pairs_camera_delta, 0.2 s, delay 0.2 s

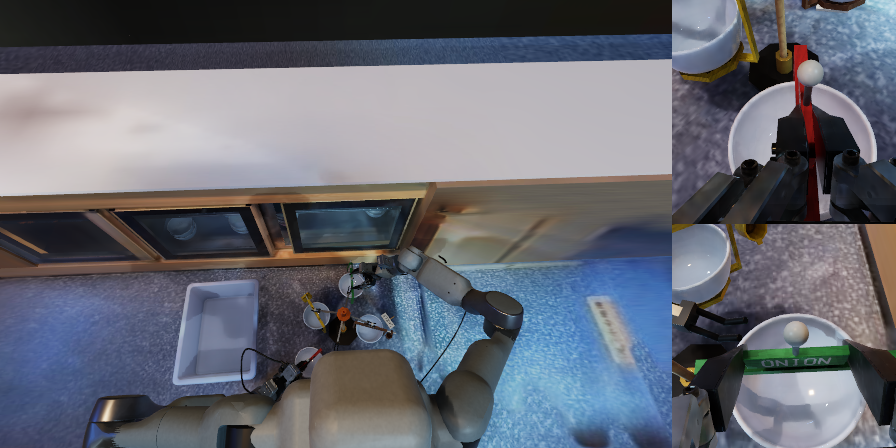R 66 241 1339, -71 37 60, -3 -86 50, 62. L -107 521 1205, 59 -19 78, 68 65 -35, 6. Camera 1508, 1 -50 -87

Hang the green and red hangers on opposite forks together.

R: position x=-1 y=-2 z=-1 rotation rx=+0.2 ry=-0.2 rz=+0.0 grip=-41 | L: position x=+81 y=-11 z=-18 rotation rx=-0.1 ry=+5.4 rz=+7.4 grip=-6
